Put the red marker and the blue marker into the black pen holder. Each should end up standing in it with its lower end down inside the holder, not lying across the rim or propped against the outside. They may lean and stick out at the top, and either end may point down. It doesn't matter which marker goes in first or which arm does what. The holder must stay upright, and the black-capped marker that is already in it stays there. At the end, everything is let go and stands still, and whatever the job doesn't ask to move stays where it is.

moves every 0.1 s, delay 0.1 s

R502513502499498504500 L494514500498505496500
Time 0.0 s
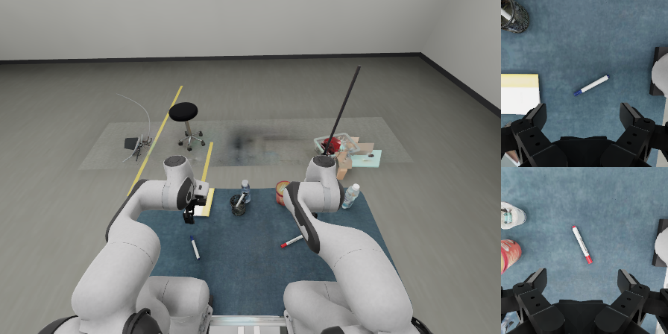C549 R563709364503600498500498400085e559625247 L440712366499600496497496400085e435624251

R505526504499496507500 L488527500496510493500
R506533504498495509500 L485533500495512491500
R506544506497494512493 L483543500493515489492
R505549507497493514493 L484547500493517488492
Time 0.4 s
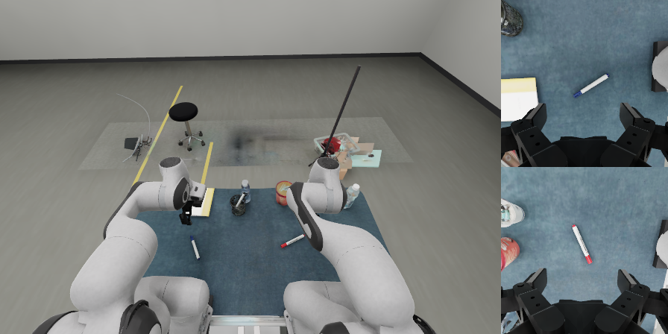C549 R565713365498600498503498400084e560624249 L436717366504600493489493401084e434623255

R502544508497494512495 L489542500494515489494
R502547508497493513492 L490543500494515488493
R501549509497492514492 L491544500493517487493
R500542508498493512495 L494537500494514488493
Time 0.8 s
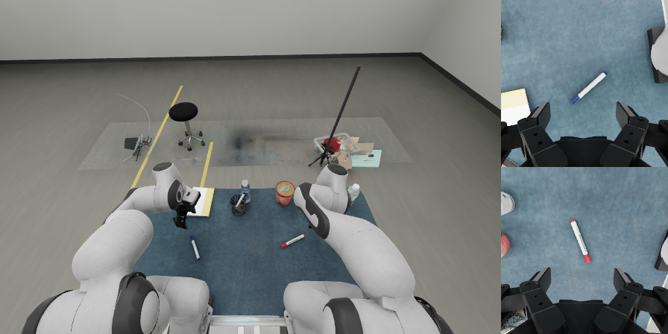C549 R568725366487599495509496400073e563621257 L431728366512598485473489404073e431620265

R502545508497493513493 L492540501493515487492
R502548508497492514493 L491541503493517486492
R501540508498494511494 L493533505495514489495
R503544508497493512493 L491537506494516488493
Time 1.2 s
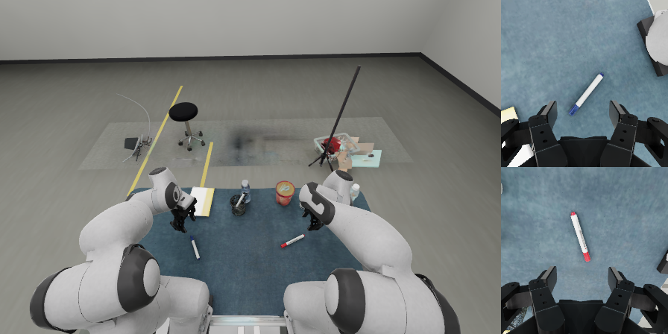C549 R568736366474596491516495401063e566618268 L428739365520595477458487410062e429617277

R503546510497492513493 L491540506493518487493
R502536510498493511495 L494532506494514490493
R505541511497493511492 L492536505493515489493
R505545511497492512492 L492538505492517488493
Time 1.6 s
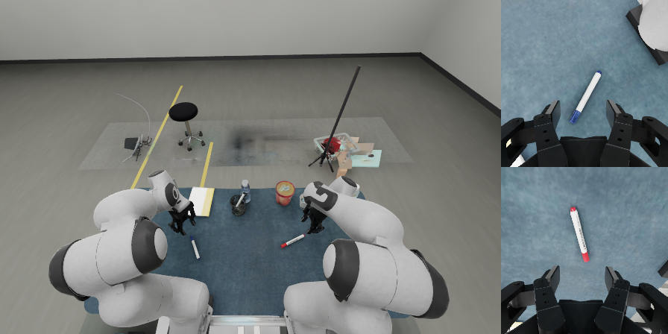C549 R569746367463592487523496403055e568617282 L426749365526591468443487419053e429617292

R505549511496491515491 L493542504491520485493
R505552509495490515500 L492544503489521484500
R505542507495492511500 L494534503491516488500
R504539507495492511500 L495532503491515489500
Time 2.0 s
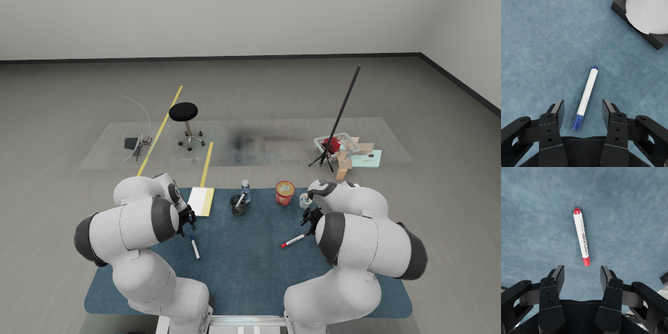C549 R570757368452586483530498405045e568619299 L424759365529586457428490431045e431620310

R503534506496492511500 L497527503492514489500
R502530506497493512500 L499524502493513488500
R503524505497495509500 L500518503494510490500
R503522504497496508500 L501516502495508491500
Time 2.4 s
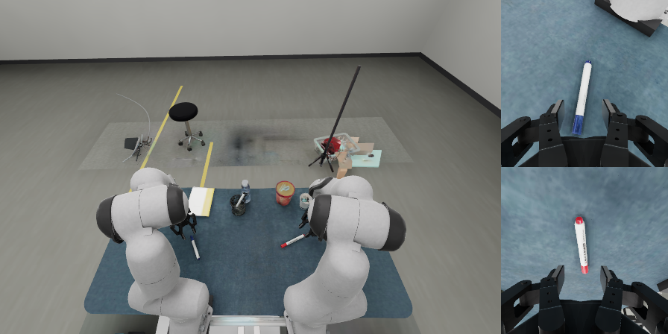C549 R570765369446581477536498407045e567624314 L422767365530580448419492442045e433626324

R502519503498496508500 L502514502495507492500
R500517503498496508500 L502512501496506492500
R499516503498497508500 L503511501496506492500
R499516503498497507500 L503511501496506492500
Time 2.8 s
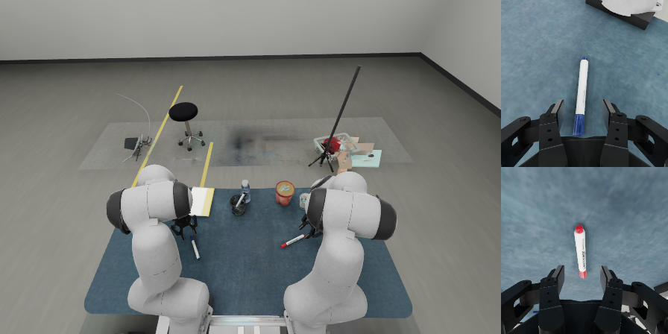C549 R571770369442577474540498408045e568628321 L421771365529577443414495449045e433630330

R499516503498497507500 L503510500496505493500
R499516502499497507500 L503511500496505493500
R499513502499498506500 L503508500497503494500
R499510502499499505500 L502505500497502495500
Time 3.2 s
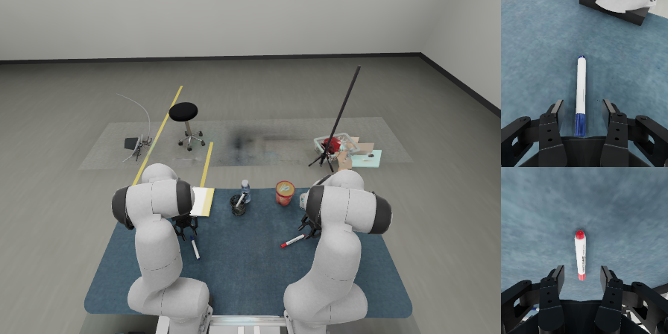C549 R571773369440575471542499409045e568630326 L421774365529574440411497454045e433633334

R499507502499499504500 L503502501498501496500
R498505502499499503500 L503500501498500496500
R498504502 L503499500498500496500
R498504502 L503499500498500496500
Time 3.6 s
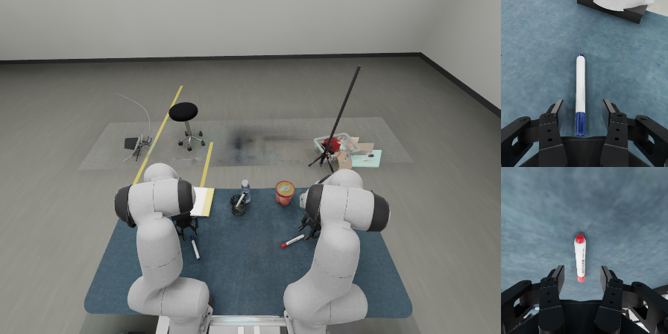C549 R571774369439574471543499410045e569632328 L421775366529573438411497455045e433634336

R498504501 L503500499499500496500
R498504501 L503500499499500497500
R498504501 L504500499499499497500
R499505501 L504500499499499497500
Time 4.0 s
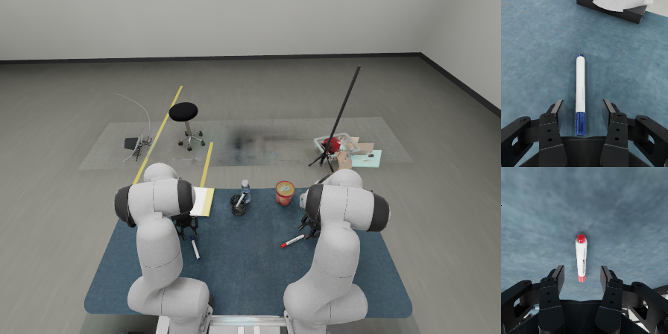C549 R571774370439574470543499410045e569632328 L421775366529573438410498456045e433634336

R499505500 L504500499499499497500
R499505500 L504500499499499497500
R499504500 L504500499499499497500
R499503501 L504500499499499497500
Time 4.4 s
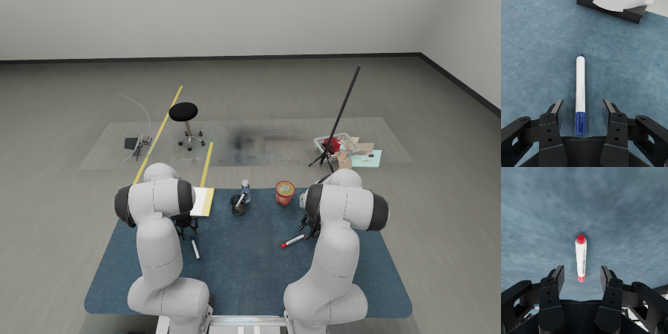C549 R571774370439573470543499410045e569632329 L421775366529573438411498455045e433634336

R499503501 L503500499499500497500
R499502501
R499502501
R499502501
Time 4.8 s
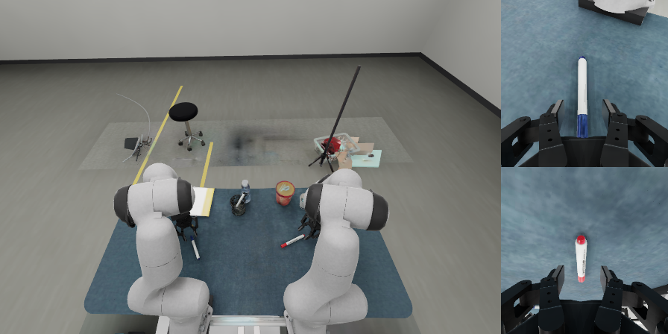C549 R571774370439573470544499410045e569633329 L422775365531572438411499455045e433634337

R499502501
R500502501
R500502500
hold
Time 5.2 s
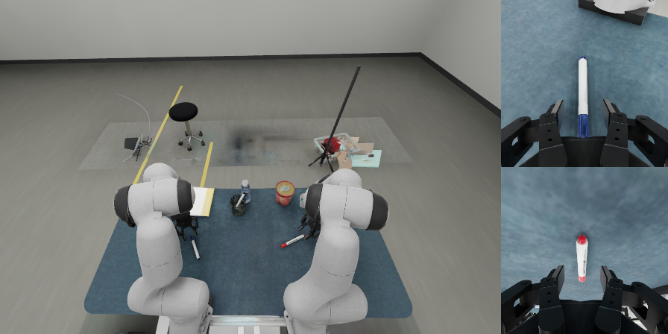C549 R571774370438572470543500410045e569633329 L422775366531572438411500455045e433635337

hold
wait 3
R501509501 L500508501
R501517502 L499517502
R502522502 L499522503
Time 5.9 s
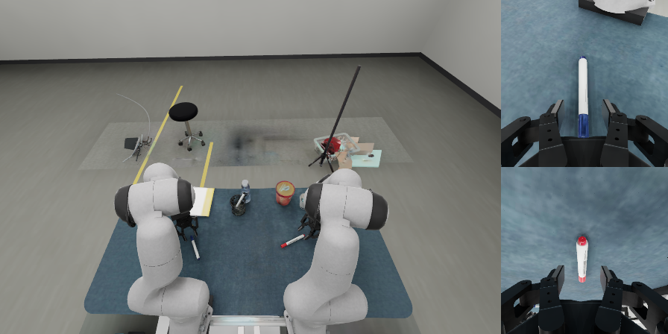C549 R570775370437572470543500410045e569634330 L422775366531572438411500455045e433635338

R503524501 L497525504
R503521501 L497522504
R504517502 L497518504
R504512503 L497512504
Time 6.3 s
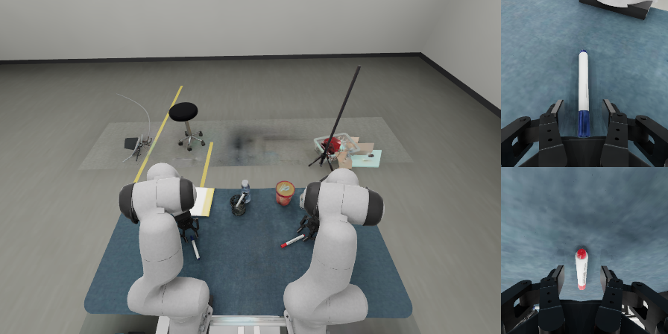C549 R570780369436570469543500410045e570637334 L422781365532570436411500455045e433638341

R504508503502501497500 L498508504
R504505503502501497500 L498506504
R503504502502501497500 L498505503
R503504502502500497460 L498505503502500502460
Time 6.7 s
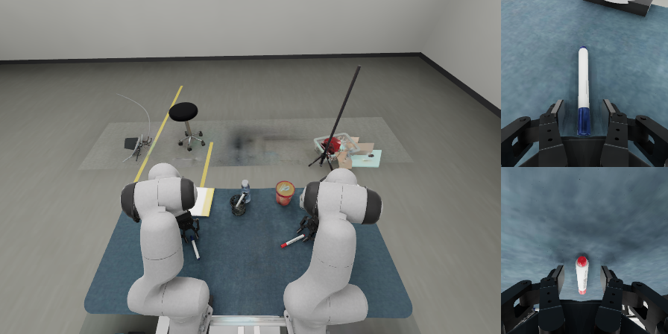C549 R570782370436570469543500410045e570638336 L422782366532570436411500455045e433640343

R503504501502500497460 L498505503502500502460
R503503501501500497460 L498505503502500502460
R503503501501500498468 L498504503502500502467
R503503501501500498478 L498504503502500502476
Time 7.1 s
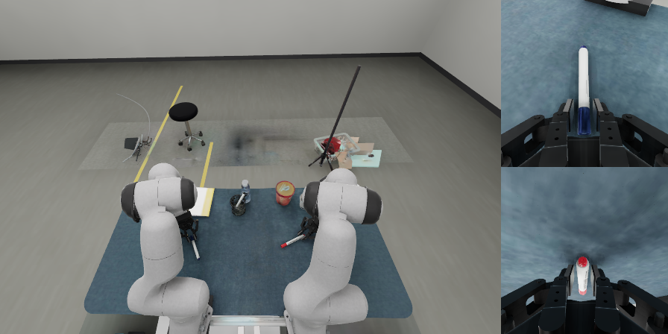C549 R570782370436571469543500410018e570638336 L422782366532570436411500455020e433640343

R503503501501500498486 L498504502502500501485
R503503501501500497486 L498504502502500501485
R503503501501500497486 L498504502502500501485
R503503501 L498504502
R503503501 L498504502
R503503501 L498504502
R503503501 L498504502
R499484502505498495490 L498488502504500502490
R495464503509495493490 L498472502505500503490
R487450503515491490490 L499458503509501505490
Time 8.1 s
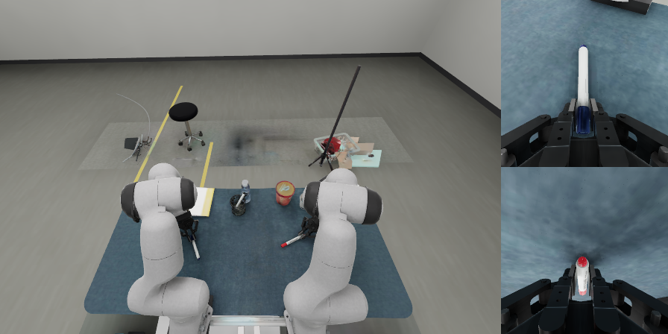C549 R571782371437572471543501410014e570637334 L422782367532571437411500455015e432639342

R478438501518488489490 L500446499512501506490
R466433499520487489490 L501439495514501508490
R458433496520487489490 L504436491515501508490
R452437495520488488490 L506437489515501509490
